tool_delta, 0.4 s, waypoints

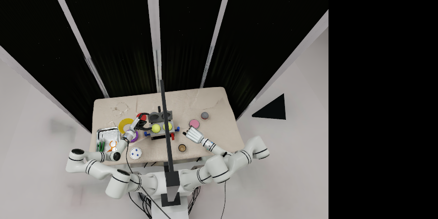R 150 1180 484, -34 89 29, -84 -43 34, 37, tips -17 87 123, -34 118 149, -43 76 115, -55 77 96, -72 81 90. L -119 1068 535, 96 -18 22, -21 10 97, 101, tips 16 64 143, 27 149 153, 28 82 89, 43 83 79, 60 85 70. Camera 1340, -2 86 51, 100 2 0

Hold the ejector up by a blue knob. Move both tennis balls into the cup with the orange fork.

R461511556509545530498t500500499i500499500 L497475384503540535437t496518484i503471501
